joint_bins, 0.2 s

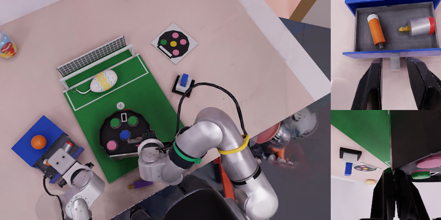R joints -130 -22 115 -30 5 55 66, 289 -33 113, 59 -27 -76, 41 91 -1, 2. L joints -33 38 -4 -13 -101 58 88, 335 218 56, 60 30 -74, 35 -93 -10, 27. Camera 93 36 915, 27 -17 -95, -52 -85 0

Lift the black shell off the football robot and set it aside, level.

111 113 119 129 133 108 140 0 128 128 128 128 128 128 128 86
